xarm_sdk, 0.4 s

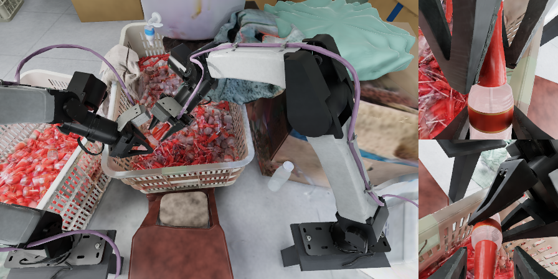R 256 117 463, -49 68 -55, 58 72 38, 38. L 230 151 433, 3 -73 -68, -88 -35 33, 29. Camera -77 13 912, 56 -5 -82, -4 -100 3
right.set_servo_cartesian([255.6, 117.0, 463.4, 145.7, -48.1, 168.4])
right.set_gripper_position(362)
left.set_servo_cartesian([230.0, 151.2, 433.4, 154.2, -40.6, -50.8])
left.set_gripper_position(276)

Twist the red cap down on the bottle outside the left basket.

right.set_servo_cartesian([256.8, 109.6, 462.1, 148.9, -48.5, 165.0])
right.set_gripper_position(360)
left.set_servo_cartesian([230.1, 151.4, 433.5, 154.1, -40.6, -50.7])
left.set_gripper_position(0)
